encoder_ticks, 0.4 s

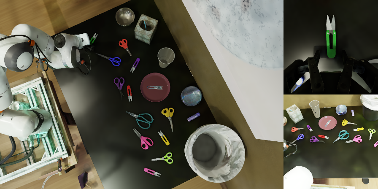R joints 53 42 -16 -133 -27 196 32, 418 365 16, 28 20 -94, 60 -80 1, 56. Camera 559 -240 1414, 4 12 -99, 93 -37 -1
2656,2529,1866,532,1745,4280,2416,56

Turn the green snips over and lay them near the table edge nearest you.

2649,2522,1872,529,1741,4273,2416,56
